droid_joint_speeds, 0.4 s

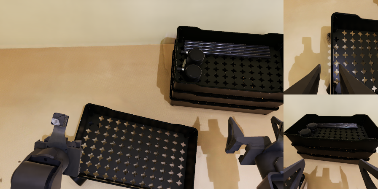R joints 1 4 -1 -113 -6 -1 42, 449 -215 186, 95 3 -32, 2 -100 -4, 99. L joints 5 -13 -4 110 13 -2 -76, 420 220 118, 59 -8 -80, -18 -98 -4, 33. Camera 279 36 692, 43 1 -90, 0 -100 -1

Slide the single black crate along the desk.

[0.00, 0.00, 0.00, 0.00, 0.00, 0.00, 0.00, 0.01, 0.06, -0.02, -0.11, -0.26, 0.00, 0.05, 0.22, 0.69]
